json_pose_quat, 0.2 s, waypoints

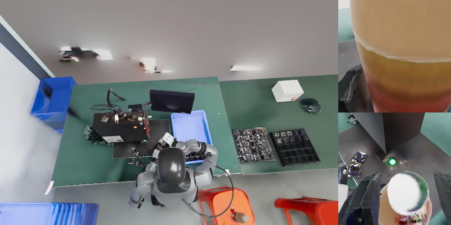R 244 58 185, 51 71 -49, 81 -58 1, 51. L 239 48 73, 86 -49 -12, -49 -87 0, 71. Camera -112 22 1204, 47 -2 -88, -5 -100 -1
{"right": {"position": [0.244, 0.058, 0.185], "rotation": [0.227, -0.766, -0.398, -0.450], "gripper": 0.051}, "left": {"position": [0.239, 0.048, 0.073], "rotation": [0.168, 0.723, -0.191, 0.643], "gripper": 0.071}}

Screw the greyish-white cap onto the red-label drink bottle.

{"right": {"position": [0.243, 0.059, 0.185], "rotation": [0.296, -0.688, -0.555, -0.362], "gripper": 0.052}, "left": {"position": [0.241, 0.050, 0.072], "rotation": [0.223, 0.707, -0.246, 0.625], "gripper": 0.031}}
